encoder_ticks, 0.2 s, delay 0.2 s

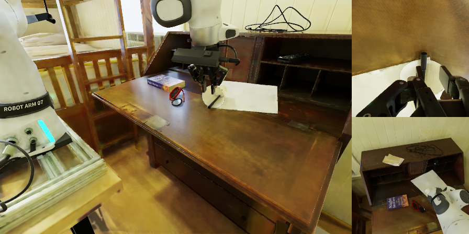R joints -24 11 -11 -134 34 154 -73, 461 -309 85, 26 5 -96, -16 99 1, 30. Camera -37 -623 299, 63 61 -49, 68 -73 -3
1773,2178,1926,520,2441,3804,1214,30

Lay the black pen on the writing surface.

1762,2199,1938,530,2465,3814,1172,30
